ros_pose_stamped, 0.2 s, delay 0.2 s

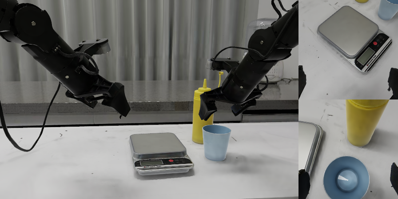R 304 -190 127, 59 20 -78, 33 -94 0, 98. L 209 91 170, 52 -48 -71, -68 -73 0, 98. Camera -285 19 291, 98 -4 -21, -4 -100 0
right_pose: {position: {x: 0.3044, y: -0.1905, z: 0.1268}, orientation: {x: -0.931, y: -0.158, z: -0.325, w: 0.053}}
right_gripper: {position: 0.0980}
left_pose: {position: {x: 0.2090, y: 0.0907, z: 0.1701}, orientation: {x: 0.861, y: -0.338, z: 0.353, w: 0.138}}
left_gripper: {position: 0.0980}

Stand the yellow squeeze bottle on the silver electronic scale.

right_pose: {position: {x: 0.3513, y: -0.1987, z: 0.1804}, orientation: {x: -0.898, y: -0.122, z: -0.418, w: 0.058}}
right_gripper: {position: 0.0990}
left_pose: {position: {x: 0.2090, y: 0.0909, z: 0.1698}, orientation: {x: 0.861, y: -0.338, z: 0.353, w: 0.138}}
left_gripper: {position: 0.0990}
